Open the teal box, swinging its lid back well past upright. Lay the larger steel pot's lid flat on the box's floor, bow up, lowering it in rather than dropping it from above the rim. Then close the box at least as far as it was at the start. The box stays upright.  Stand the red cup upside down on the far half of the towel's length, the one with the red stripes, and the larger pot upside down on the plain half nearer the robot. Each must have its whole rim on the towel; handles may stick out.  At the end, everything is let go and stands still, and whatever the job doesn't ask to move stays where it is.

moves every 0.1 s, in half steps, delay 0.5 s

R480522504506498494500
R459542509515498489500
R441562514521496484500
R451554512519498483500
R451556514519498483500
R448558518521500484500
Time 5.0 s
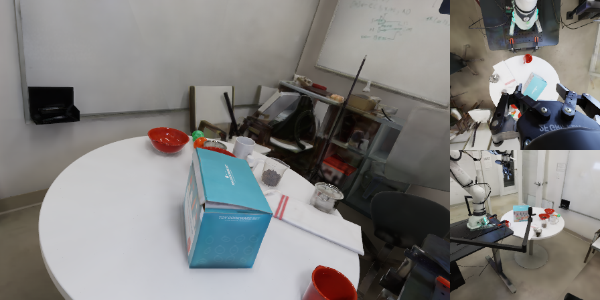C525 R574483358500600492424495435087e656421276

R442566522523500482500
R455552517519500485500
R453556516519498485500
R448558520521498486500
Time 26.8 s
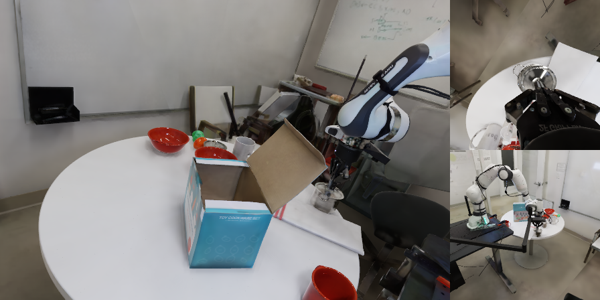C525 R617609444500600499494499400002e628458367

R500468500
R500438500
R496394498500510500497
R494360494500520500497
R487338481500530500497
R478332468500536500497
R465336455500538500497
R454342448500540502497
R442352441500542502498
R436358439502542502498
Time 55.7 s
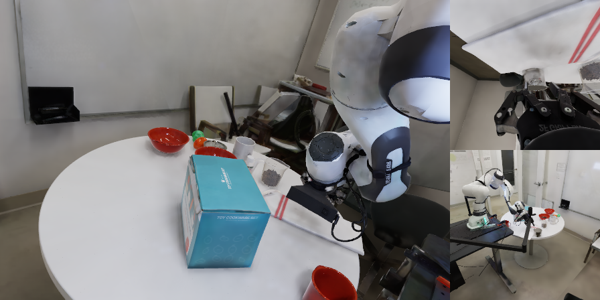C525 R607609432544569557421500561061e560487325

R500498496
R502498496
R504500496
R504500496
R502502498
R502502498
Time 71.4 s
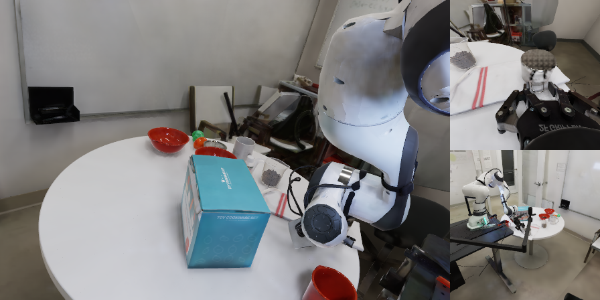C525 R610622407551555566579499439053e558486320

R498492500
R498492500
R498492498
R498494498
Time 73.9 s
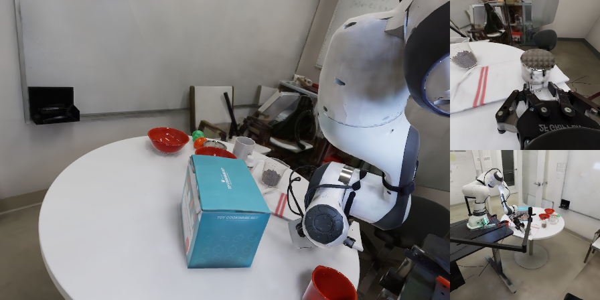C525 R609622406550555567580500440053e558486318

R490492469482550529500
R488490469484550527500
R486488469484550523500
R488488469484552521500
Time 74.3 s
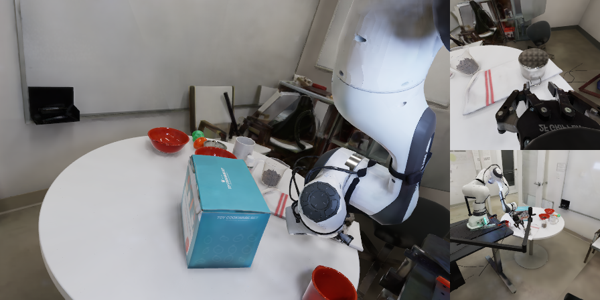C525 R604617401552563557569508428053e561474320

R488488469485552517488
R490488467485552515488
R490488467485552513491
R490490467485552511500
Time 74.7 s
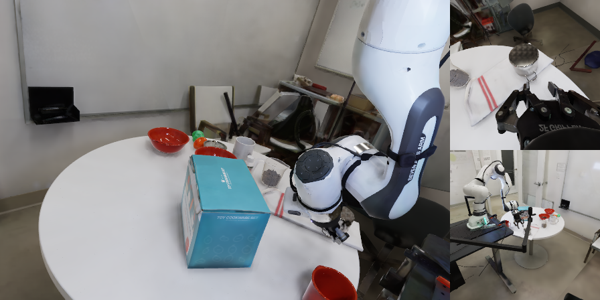C525 R602616397554575539548511413053e570463331

R490492467483554509500
R488494469483554509500
R486496473481554507500
R484496473482554505500
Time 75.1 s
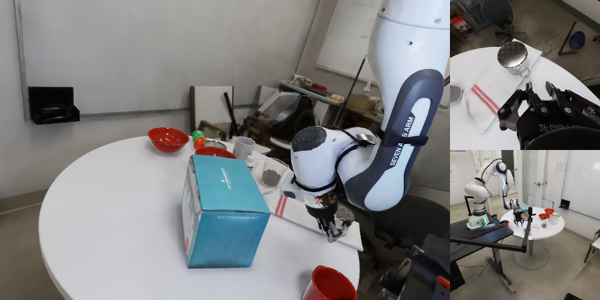C525 R600615393553582521523510403041e580456340

R482498473482554503500
R480500472480554502500
R478500470480554500500
R478502470478554498500
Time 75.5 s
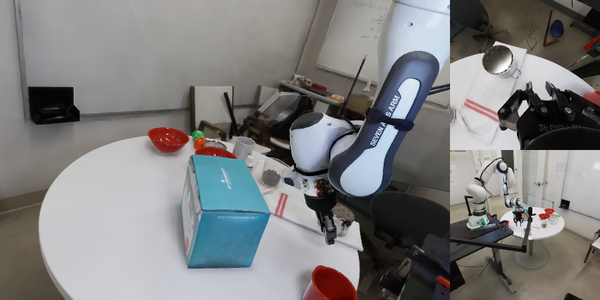C525 R598614388550586501495504400041e588452345

R478502470478554498500
R476506468478554496500
R474510468476554494500
R472514468477556490500
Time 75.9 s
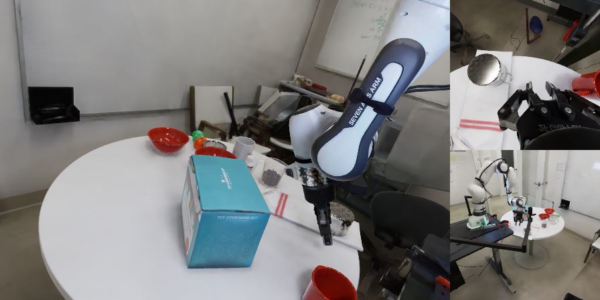C525 R596612384546587482468497405041e594451349

R470518468475556488500
R468520467475558486500
R468520467473556486500
R468520469473556484500
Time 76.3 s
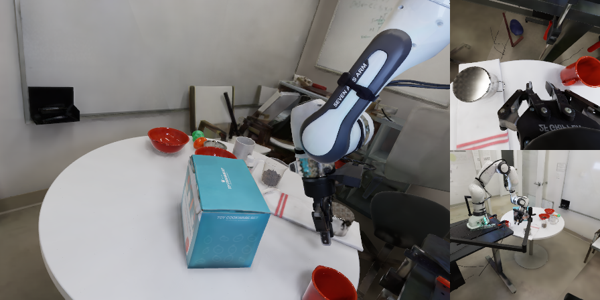C525 R594610380539585464446490417041e598451352

R466520469471556482500
R466518471471554482500
R464520471469552480500
R464518471467552479500
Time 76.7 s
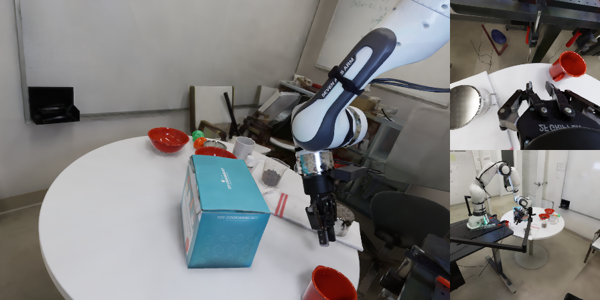C525 R592609376533580449428486432041e600453355

R468520477475538484500
R469520482475536484500
R469518480477534484500
R469516480475534484500
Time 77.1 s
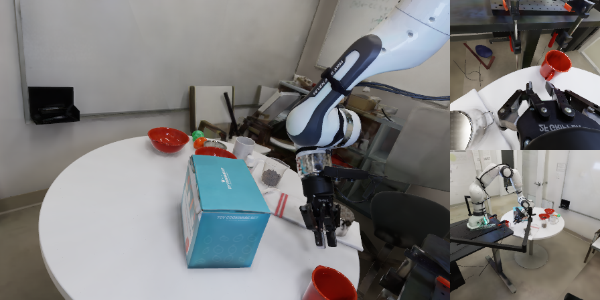C525 R589608371523570432411486456041e602459360

R471518480475534484500
R471520480473534482500
R471522482473534482500
R475522486479526486500
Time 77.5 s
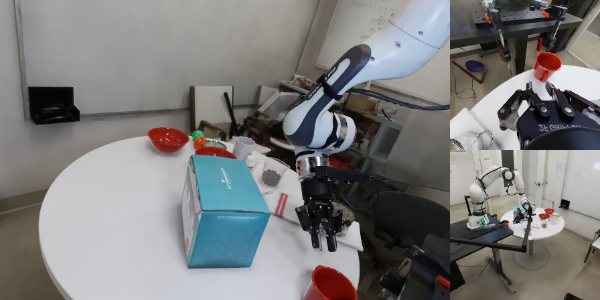C525 R587609369516562423405489472041e602464363

R479520492485518491500
R480518494488512495500
R480514496490510497500
R480512496490510497500
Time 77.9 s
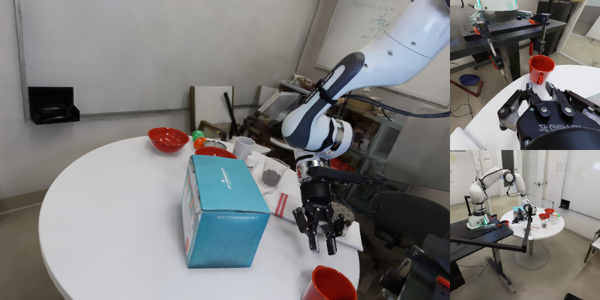C525 R585608366508553415401496488041e603469366

R480512494490508497500
R486514495492506497500
R492512497496504500500
R496508500
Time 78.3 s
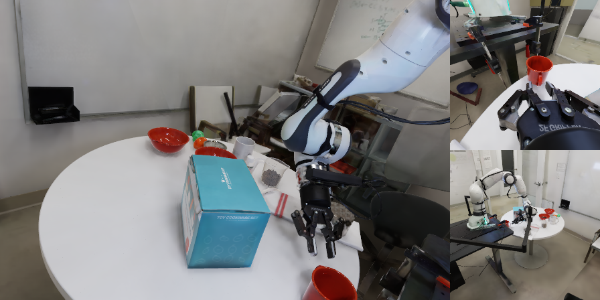C525 R585610365505549413400499493041e604473367

hold
R500496502
R500494500
R500494498
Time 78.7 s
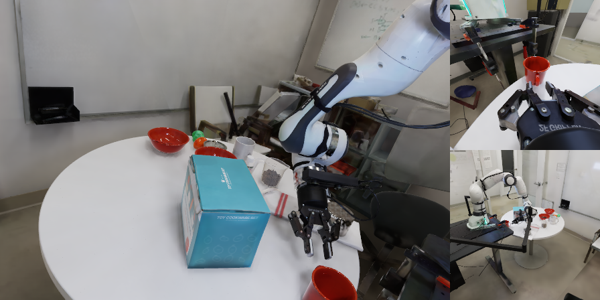C525 R582611364503546411400500496041e604475368

R500494498
R502494498
R502494498
R502494498
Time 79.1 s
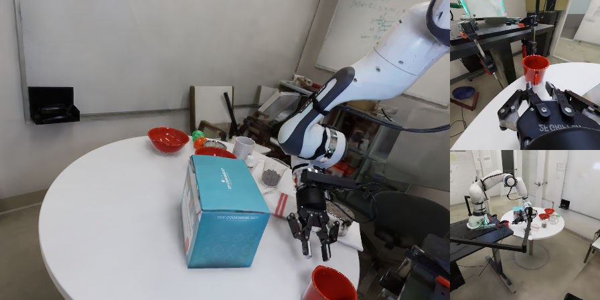C525 R582612364502545411400500497041e604477369

R502494498
R502496498
R502496496
R504498496
R504498496
R502500496
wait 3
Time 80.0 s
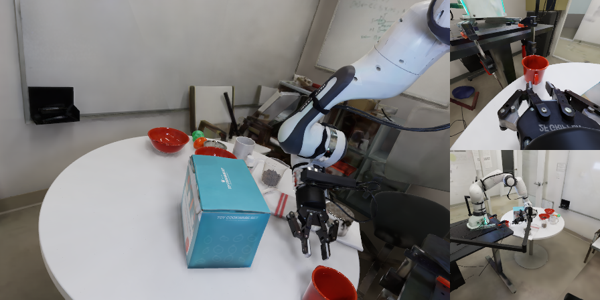C525 R582611365502545411400499497041e604477369

hold
hold
R501508488
R502512478
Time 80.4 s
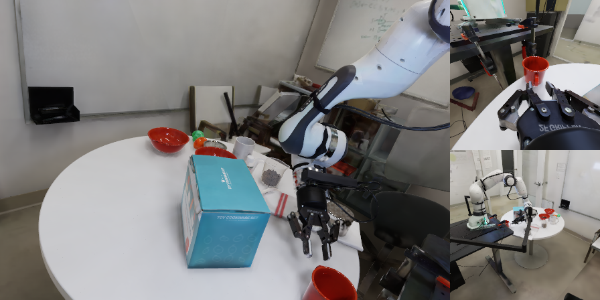C525 R582611364502545411400499497041e604476368

R502516472
R500516472502502500500
R498514474
R496512480
R495510482
R493510483
R493512483
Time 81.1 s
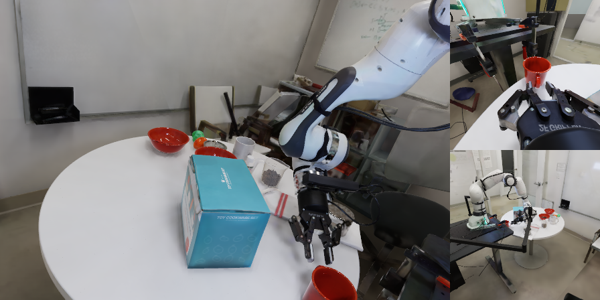C525 R583612361503545411400500497041e604476368

R493510487
R492508493
R494504498502500502460
R494504500502500502460
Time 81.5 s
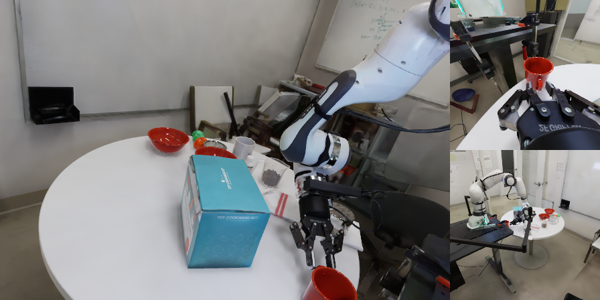C525 R583613358502544410400501498041e604476368

R494504502502500502462
R494504502502500502471
R494504500502500502480
R496502500502500502488
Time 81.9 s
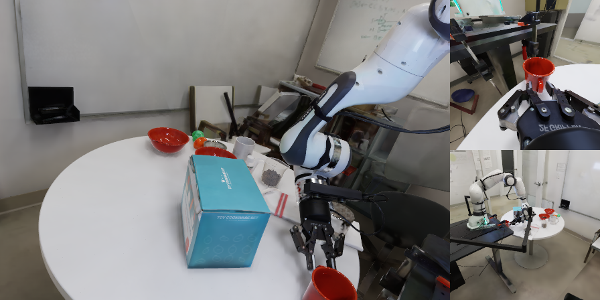C525 R583614356502545410400501498040e603476368

R496502500500500502488
R498502500500500502489
hold
hold
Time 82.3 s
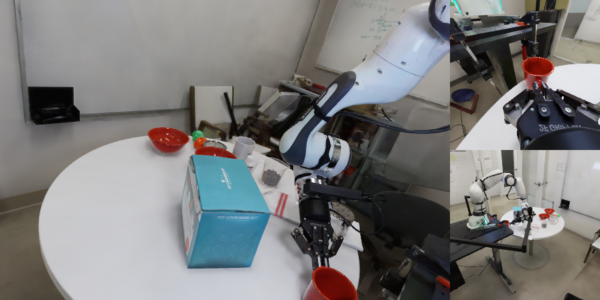C525 R583614356502545411400501498011e603476368

hold
hold
hold
hold
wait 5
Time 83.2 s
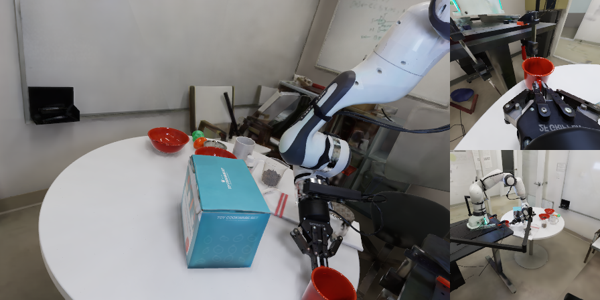C525 R582614356502545411400500498011e603475368

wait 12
R502472500
R502442500
R502426504501498516490
R502410506502494532490
R501406512500494546490
R501406516500494552490
R502414522502492554490
R502418524502492554490
R502424528502490554490
R500428530502490554490
R499432534504490552490
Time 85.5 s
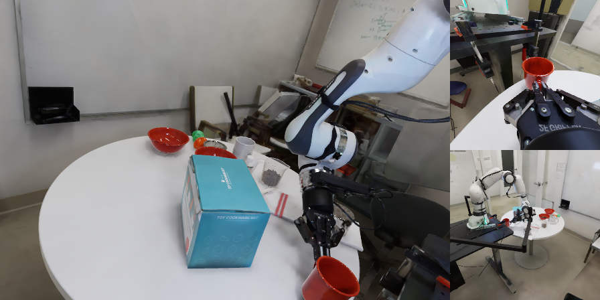C525 R582607359497547412401485495011e607469367

R497436538504490552490
R497440544506490553490
R496444550508488555490
R496448552508488555490
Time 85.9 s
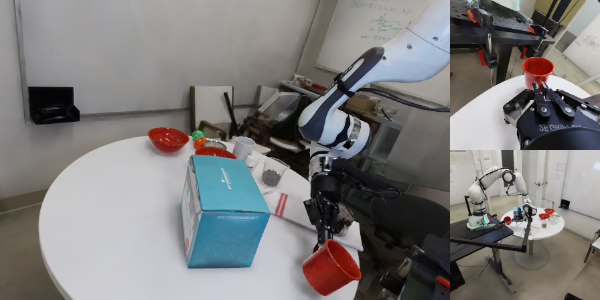C525 R582601364488548413410458490011e614464368

R496450554510488555490
R496454554510488553490
R496458556512488553490
R496462556512488553490
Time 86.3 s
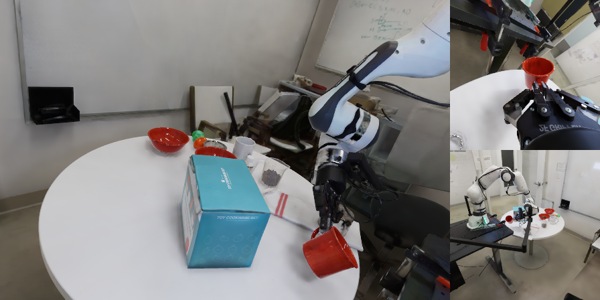C525 R583596371479548415424437483011e621462368

R494466556512488553490
R494470556514488553490
R494474558514488553490
R494476558516488553490
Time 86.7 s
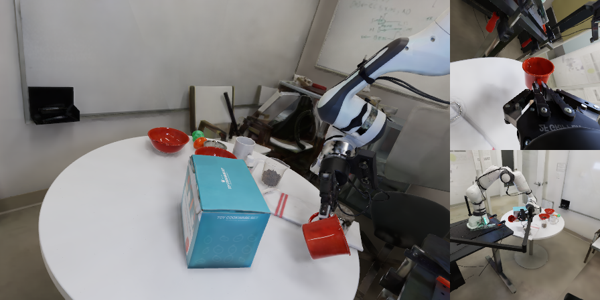C525 R583592379470548417445421474011e627462369

R495476560516488553490
R495478560518488554490
R495478560518488554490
R493480560520490552490
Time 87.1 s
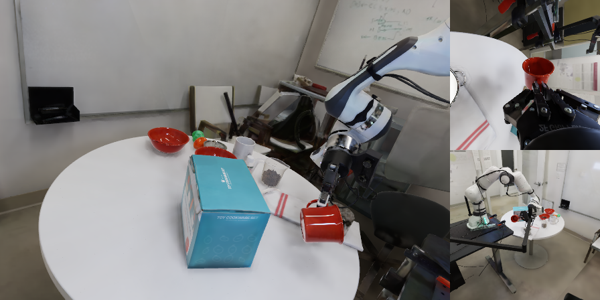C525 R583590387462548421468413463011e633464370

R493482560520490552490
R493482560522488552490
R495484560524488550490
R495486560526488550490
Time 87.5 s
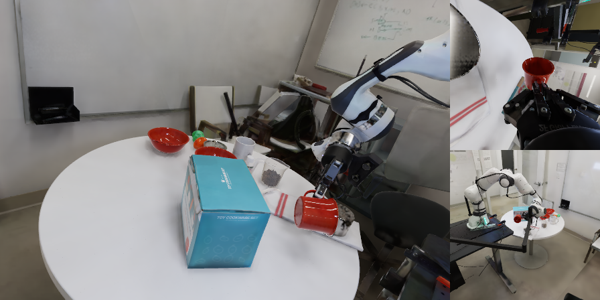C525 R583589396454547424492413451011e638468372

R495486560526488550490
R497488560526488550490
R497490560528490548490
R498494558530490548490
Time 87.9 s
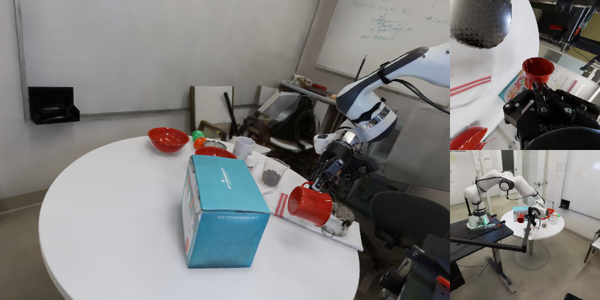C525 R582589405446545429514421440011e643473373

R498496558531490546490
R498498558533490547490
R500502556533488545490
R501498538524490532490
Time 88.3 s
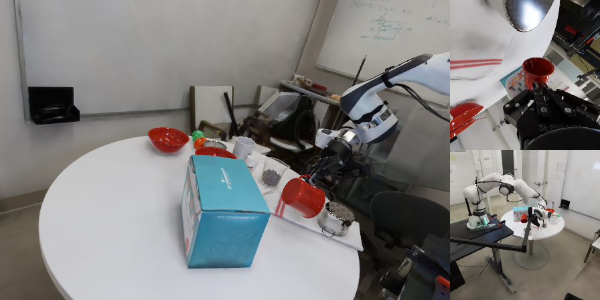C525 R582590413439543433531435430011e647478374

R502502532522490530490
R502502528522490528490
R502502526522490526490
R503498518515490519490
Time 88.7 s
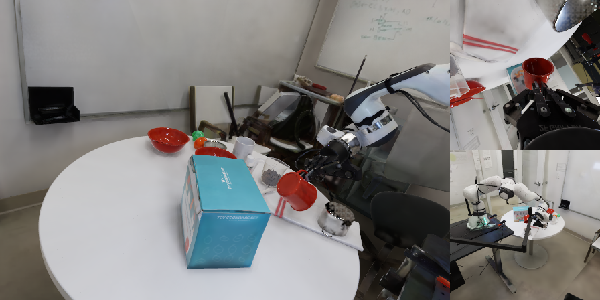C525 R582591421432540439545457422011e650485375

R505500512513490517490
R504502506513490515490
R506504504513490515490
R506504502513490515490
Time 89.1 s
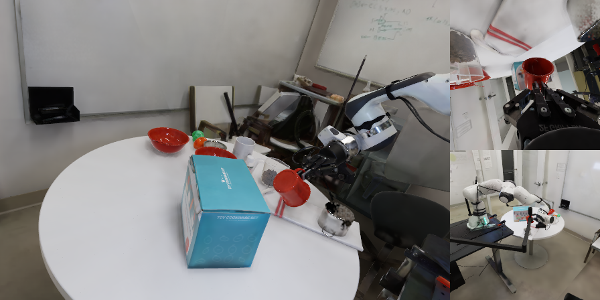C525 R581593428427538444551476417011e652492376

R506506504515490515490
R506504502513490513490
R506500500509490509490
R506496498506490504490
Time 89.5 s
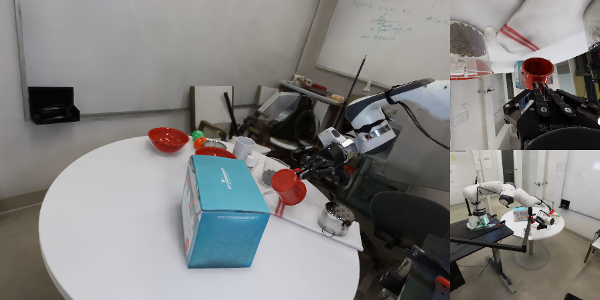C525 R581595431424536446553487416011e653497376

R506494496502490502490
R506492494502490500490
R507490492502490500490
R504492494500492500490
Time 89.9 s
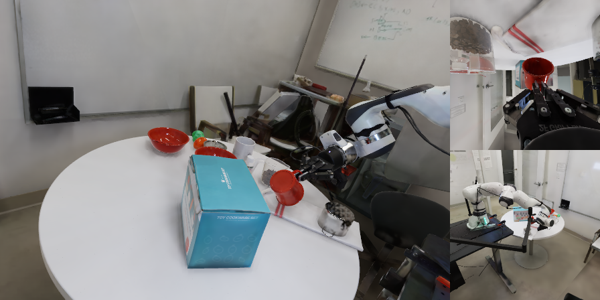C525 R581598432421534448554497416011e653500375

R504494496
R502498496
hold
hold
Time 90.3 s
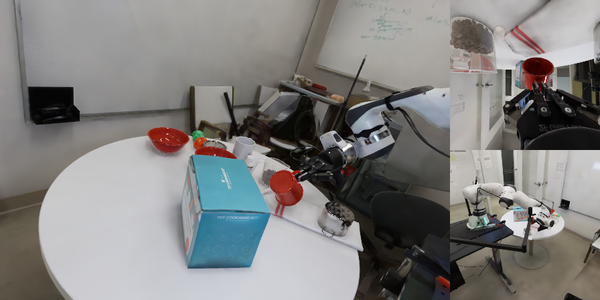C525 R581598433422534448555500417011e653502375

hold
hold
hold
hold
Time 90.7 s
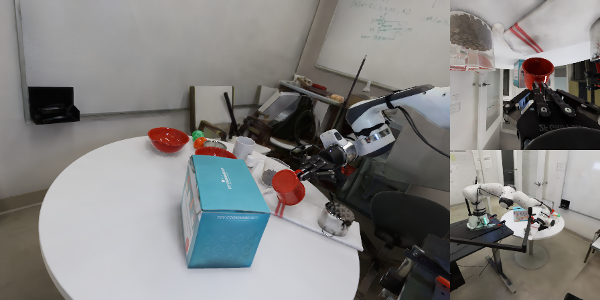C525 R582597432423534446558500418011e653502375

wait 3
R502526504
R504552506
R515562513505500492490
R527564518511500485490
R534556525516500477490
R538550533520502473490
R539558535525500468490
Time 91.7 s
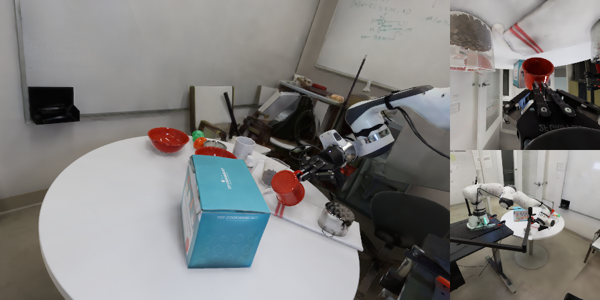C525 R582597432423534446558500418011e653502375

R544572533527500462490e479458506
R542578527527500462490
R537576519525500464490
R531570510522500470490
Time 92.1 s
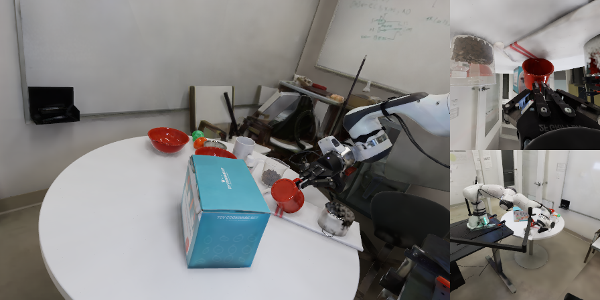C525 R584605433425539446558499418011e651507375

R526556502518498477490
R522552498515498481490
R520550496515498483490
R518548495515498483490
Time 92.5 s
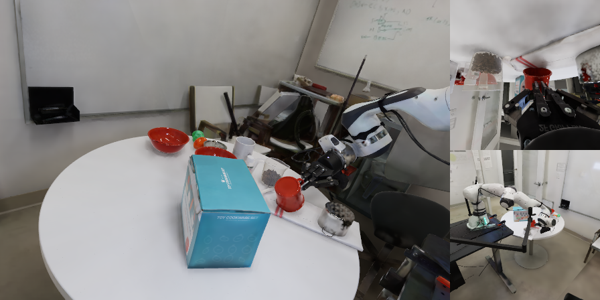C525 R588610438430552451557499418012e649505376

R519546493513498483490
R519542493513498483490
R519540491513498483490
R517530491511498485490
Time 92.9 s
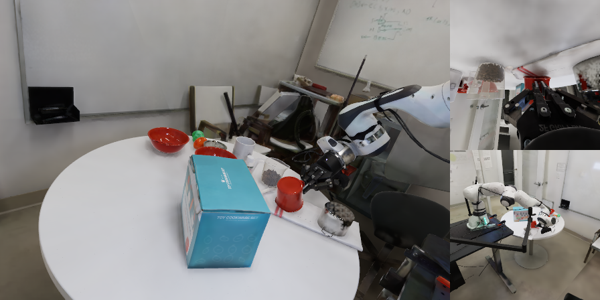C525 R590615441435560454557499418012e648502376

R517524489509498489490
R515518489507498490522
R515516489507498492522
R515516487507498492522
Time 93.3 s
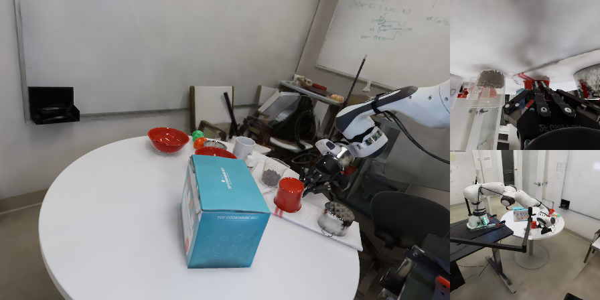C525 R591619441438565457557499418011e647502377

R513510489504498494513
R511504487502498496505
R505500486
R501500488
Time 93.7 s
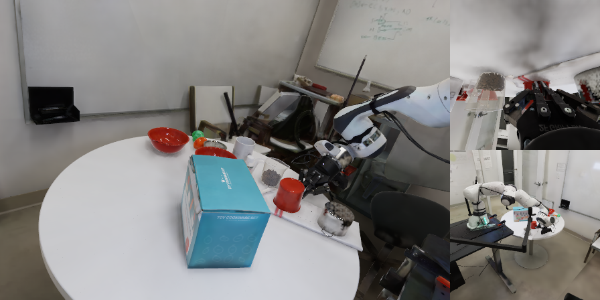C525 R591621442440568458557499418016e646501377

R499500490
R496500494
hold
hold
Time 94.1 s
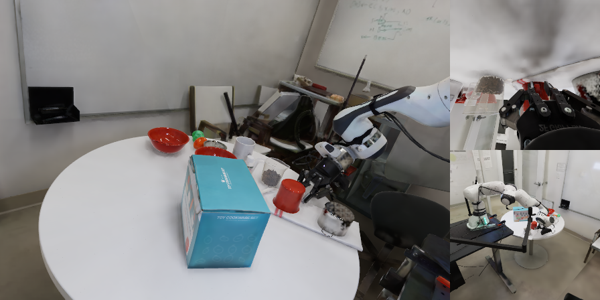C525 R593623442442570460557500418033e646500377

hold
R500500504
R500500504
R500500504
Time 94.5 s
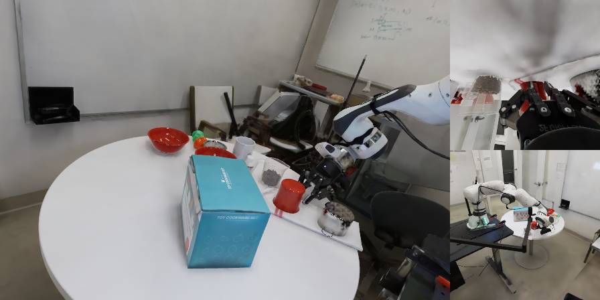C525 R593623440443571459558499418033e646498377

R500500504
R500500504
R498500504
R498500504
R498500504
R498500504
R498500504
R498500504
R496500502
R496502500
R496502500
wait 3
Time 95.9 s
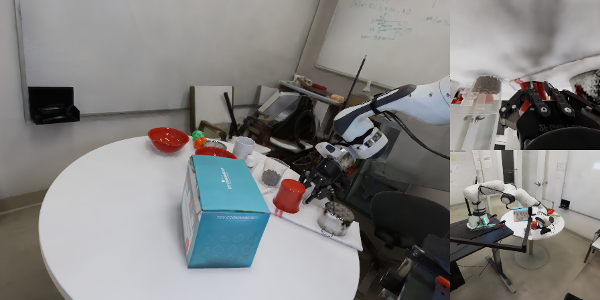C525 R594623440442571459557500418033e646498377

hold
hold
hold
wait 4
R515478507
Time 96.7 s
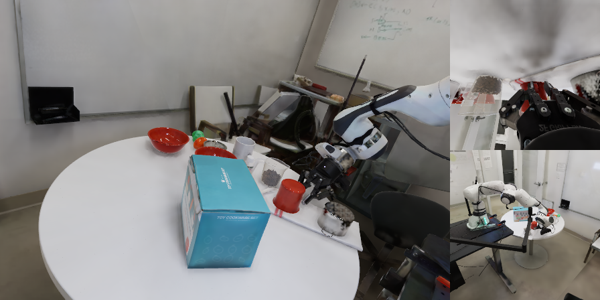C525 R593623440442570459557500418033e646499377

R529456518
R533418521500500500540
R533386517500500498540
R525358508498498498540
R520342496496498496540
R515336485496500496533
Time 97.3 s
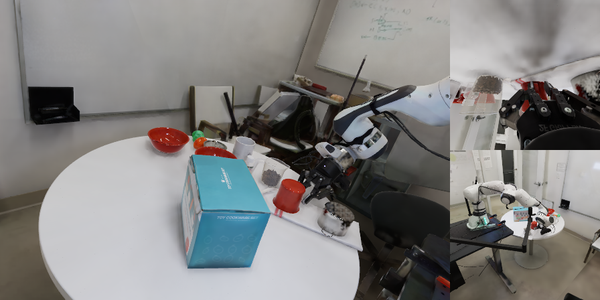C525 R594622441442570459557500418033e647498377

R516336479494502494524
R514384471494502494515
R513432467493502491507
R509472465492502493500
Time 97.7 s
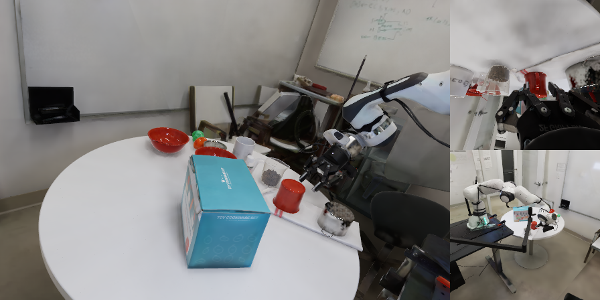C525 R597611446440570460557503418054e649494376

R505494466492504493500
R504498470492504493500
R506496476494504494500
R505494484496504494500
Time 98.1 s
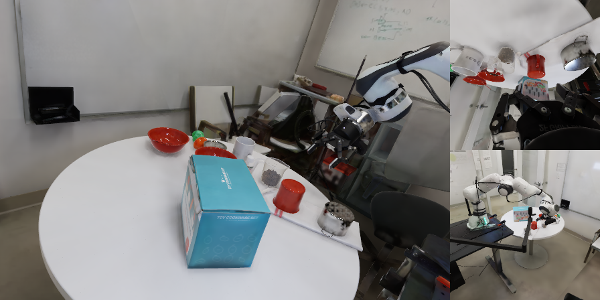C525 R599587449441570460559504419087e650478374

R505494488
R502498494
hold
R500506500
